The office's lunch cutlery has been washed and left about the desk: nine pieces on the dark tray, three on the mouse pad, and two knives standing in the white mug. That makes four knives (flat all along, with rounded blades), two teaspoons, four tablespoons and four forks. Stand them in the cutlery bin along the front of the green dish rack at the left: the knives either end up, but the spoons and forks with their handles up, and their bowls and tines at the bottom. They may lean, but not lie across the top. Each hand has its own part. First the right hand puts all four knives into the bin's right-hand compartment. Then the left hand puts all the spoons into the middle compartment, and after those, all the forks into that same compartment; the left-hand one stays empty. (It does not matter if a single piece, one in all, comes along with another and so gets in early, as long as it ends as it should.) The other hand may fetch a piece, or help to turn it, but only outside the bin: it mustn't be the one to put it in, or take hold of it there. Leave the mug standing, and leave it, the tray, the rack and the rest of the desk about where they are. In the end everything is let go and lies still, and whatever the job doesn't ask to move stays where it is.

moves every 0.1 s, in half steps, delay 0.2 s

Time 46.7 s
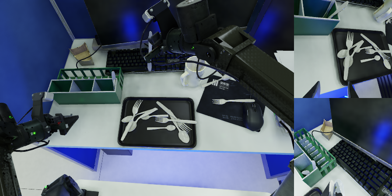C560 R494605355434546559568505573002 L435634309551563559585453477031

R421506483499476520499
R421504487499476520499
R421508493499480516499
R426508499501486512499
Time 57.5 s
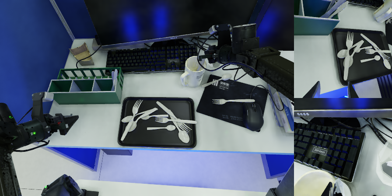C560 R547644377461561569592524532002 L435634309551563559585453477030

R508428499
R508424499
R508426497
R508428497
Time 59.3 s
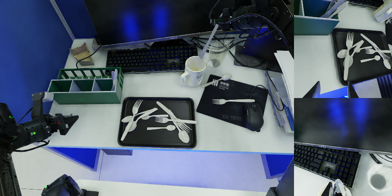C560 R551612379460561569592524532002 L435634309551563559585453477030

R453480455508488503499
R443480450510486503499
R441484454510486503499
R439488458508488503499
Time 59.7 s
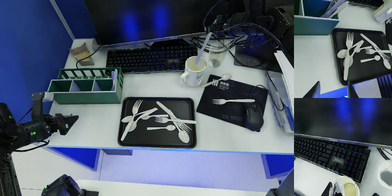C560 R544612372456560567589524538002 L435634309551563559585453477030

R441488460508488503499
R441488462508488503499
R441490464508490503499
R438490466508490503499
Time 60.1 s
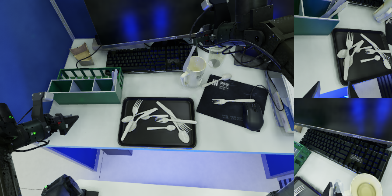C560 R532612363448557564584524548002 L435634309551563559585453477030

R438492466508490503499
R438492468508490505499
R436492472508490505499
R434492476508490505499
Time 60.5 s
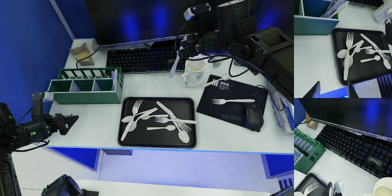C560 R519612356441554560579523557002 L435634309551563559585453477030

R434492476508490503499
R433496480506490504499
R431500485506490504499
R429498489506490504499
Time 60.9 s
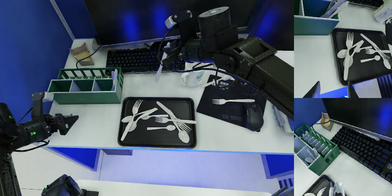C560 R506611350434550557573522565002 L435634309551563559585453477030

R429494491508490505499
R427494495508490505499
R428494499508490505499
R428494505508490503499
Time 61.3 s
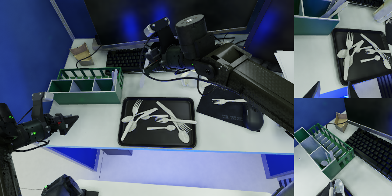C560 R491613346429548551566522572002 L435634309551563559585453477030

R428494507508490503499
R429496513508490503499
R427498519508488503499
R431498525508488503499
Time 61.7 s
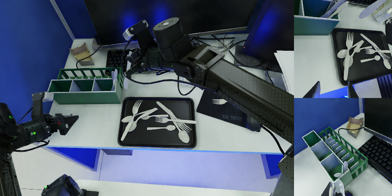C560 R477614347424545547560521578002 L435634309551563559585453477030

R437498524506488504499
R447498522504490504499
R455500521504490502499
R465506518504492502499
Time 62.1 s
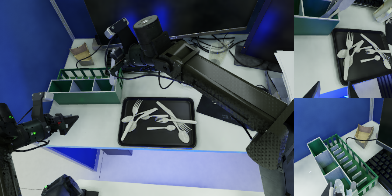C560 R464614351419541542553519583002 L435634309551563559585453477030

R475514516502494502499
R487526509
R494534504
R500542504
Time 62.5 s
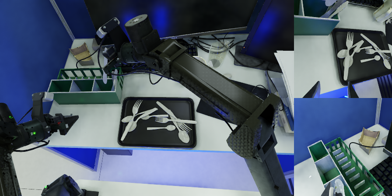C560 R458617355417541539549518585002 L435634309551563559585453477030

R502544504
R504540504506500504499
R502532504508500505499
R502514504506500506499
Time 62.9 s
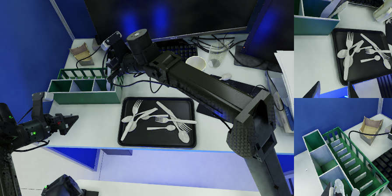C560 R458631354418543537549519585002 L435634309551563559585453477030

R502506504506500506499
R502506504506500506499
R502512504
R502504504
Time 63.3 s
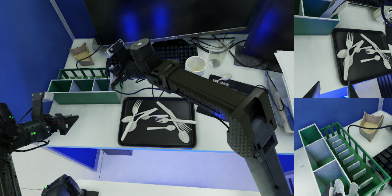C560 R458638354417542538548518586002 L435634309551563559585453477030

R502502504
R502506504
R502506504
R502506504
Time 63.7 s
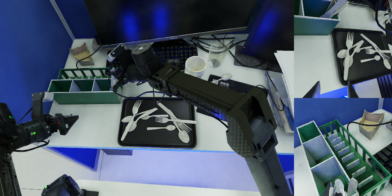C560 R458641354417541538548518586002 L435634309551563559585453477030

R502510504
R500510504
R500506504
hold
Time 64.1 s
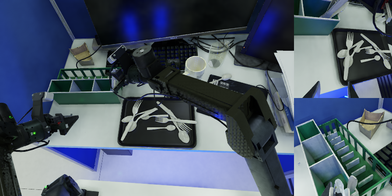C560 R458643354417540538548518586002 L435634309551563559585453477030

R502498504
R502496504
R502496502
hold
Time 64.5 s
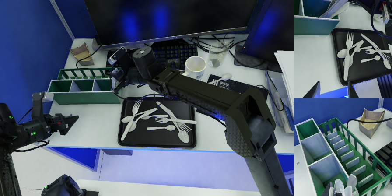C560 R458643354417540538548518586002 L435634309551563559585453477030

hold
hold
hold
R500498502500502500516 L510504501502506502500
R500498502500502500516 L520506503504512504500
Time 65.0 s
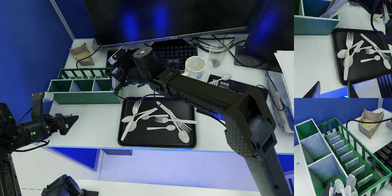C560 R458644355417540538548518586002 L435634309551563559585453477030

R506494498500502500511 L534516506507522508494
R512488495 L545524509511530509494
R523474486 L549530511513534511500
R533462480 L549530513513536513500
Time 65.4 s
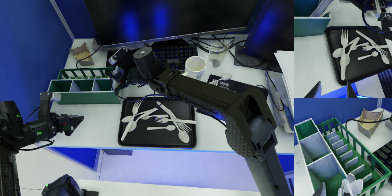C560 R459643354417540539548517586017 L440636309556562555583455466027

R538456471 L547532515513536513500
R540460465498502500500 L547534515515536513500
R550476463494506498500 L547536513517536513500
R558488466490510499500 L549534513517536513500
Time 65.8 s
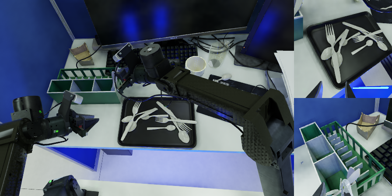C560 R465636350417539540549517585017 L451642311565562544574462444025

R564496472488514501514 L549536515517536513500
R566500474490516501514 L547536515517536513500
R566500474490516503508 L547536515517536513500
R566498474490516503500 L547536515517538513500
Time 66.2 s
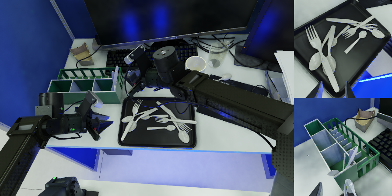C560 R476633343419541543554520582026 L461649312570564532560472425025

R566498474490516503500 L547536513517538513500
R566500474490516503500 L547534515519538513500
R566502474490516503500 L549534517521538511500
R568502473490516503500 L549536517519538511500
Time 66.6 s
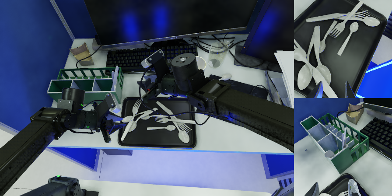C560 R489632337423542548561525575030 L471656313572567518540481411025

R566504474490516501500 L549536515519538511500
R568506473490516501500 L547534515519538511500
R568510471488516501500 L547536513519538511500
R568512471488516501500 L547538513519538511500
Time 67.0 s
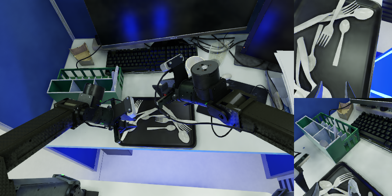C560 R501630332427542553567529568030 L480664314571570506517491402025

R568512471488516501500 L529524508514524507500
R568512471486516499500 L509508507508510503500
R568512469486516499500 L500498506
R568516469486516499500 L498500504
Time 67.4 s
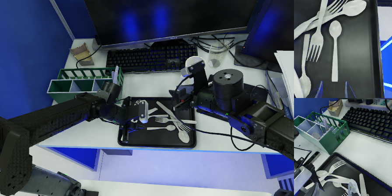C560 R514630326431544558572533560030 L488669315568573498498498400025

R568518469486516501500
R568516469486516501500
R568514469486516501500
R566516468486514501500
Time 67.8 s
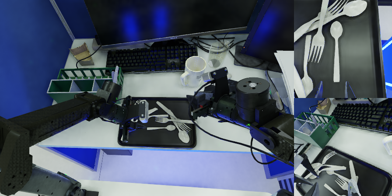C560 R528630320438546563578537551030 L488669315568574498497500400025

R566518466486512499500
R566518464486512499500
R564518464484512501500
R564520464484512501500
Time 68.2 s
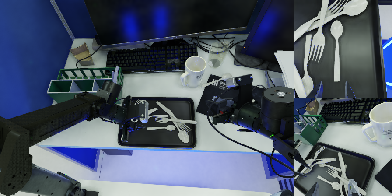C560 R541630315444548567582540540030 L488669316567574498497500400025

R562520464486512501500
R562520464486510499500
R562520464486510501500
R562520462484510501500
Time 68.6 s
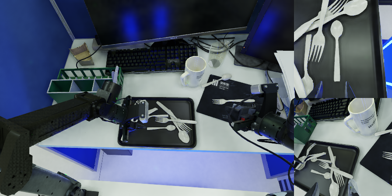C560 R554631309450551570585543530030 L488669316567574498497500400025

R554518464486508501500
R544514469488506503500
R534512474490502503500
R515508483492498503500
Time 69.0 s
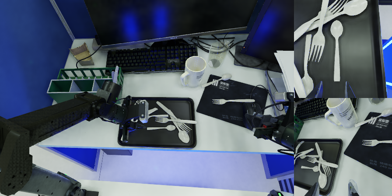C560 R567633303457555571588544518030 L488669316567574498497500400025

R509508485494498502500
R513506487494500502500
R515506487494502504500
R509506489494500504500
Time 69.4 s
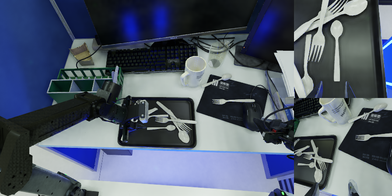C560 R572634301459557571588545515030 L488669316567574498497500400025

R507506489494500504500
R507504489494500504500
R507504489494498504500
R505504490496498504500
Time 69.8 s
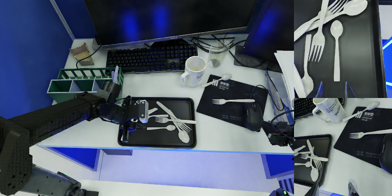C560 R575635299461558571589545512030 L488669316567574498497500400025

R499504492496498506500
R494502496496498506500
R494500496496498506500
R494500498498498504500
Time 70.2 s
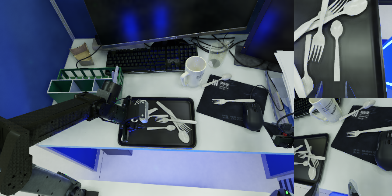C560 R577635298462559571589545510030 L488669316567574498497500400025

R494500498498498506500
R494502498496498506500
R496502498
hold
hold
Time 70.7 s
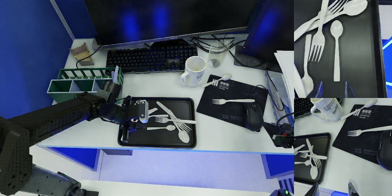C560 R577635298460559570588547510030 L488669316567574498497500400025

hold
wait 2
L508510501
L514520501
L520536501
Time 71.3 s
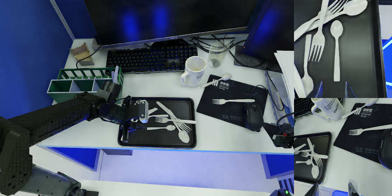C560 R576635298459559570587547511030 L488670316567574498497500400025

L524544500
L524544500
L522536503
L516530503
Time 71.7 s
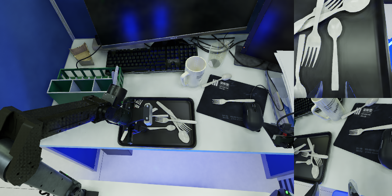C560 R576635298459559570587547511030 L491676315567574498497499400025

L512526503
L506516502
L504506500
L500504500500500500475
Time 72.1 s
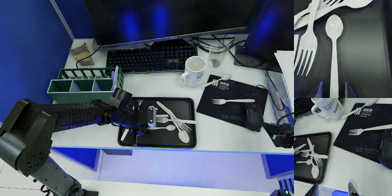C560 R576635298459559570587547511030 L494681316567574498497500400025

L500504498500500500475
L500504498500500502488
L498504500500500502493
L498504500500500502493
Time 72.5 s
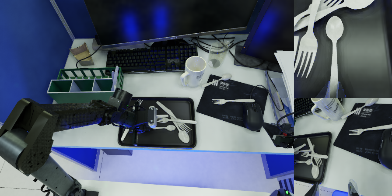C560 R576635298459559570587547511030 L494681316568574498497500400008

L498504498500500502493
L498494500501500508493
L498482500501498514493
L498474498500498526493
L500466498498498532493
L502464496498500536493
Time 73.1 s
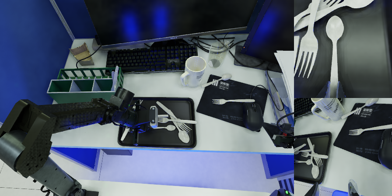C560 R576635298459559570587547511030 L494680316563578499497501400008

L500466494497498538493
L500466494497498540493
L500468494497498540493
L500472494497498540493
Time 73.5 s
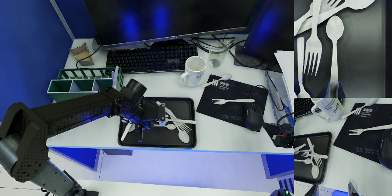C560 R576635298459559570587547511030 L495674316543590500497501400008

L502472494497496540493
L502472494497496542493
L501472492497496542493
L499474490497498542493
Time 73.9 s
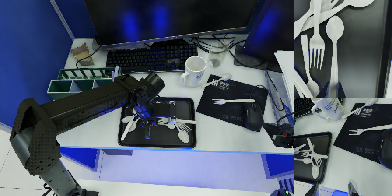C560 R576635298459559570587547511030 L497669317518598500497500400008

L501474492497498542493
L499472490499498542493
L497472490499496540493
L481466481498496530493
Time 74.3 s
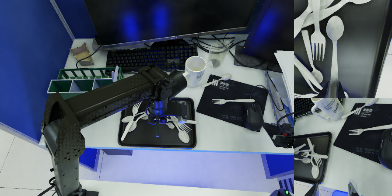C560 R576635298459559570587547511030 L500665317492600500497500400008

L466462476497496520493
L452454469497498510493
L450448469
L466462478
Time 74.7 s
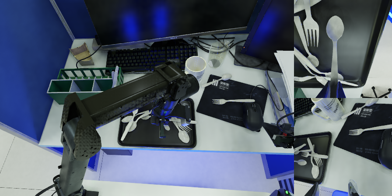C560 R576635298459559570587547511030 L497661314475597499498498400008

L483482491
L494494496
L496494498
L496494498
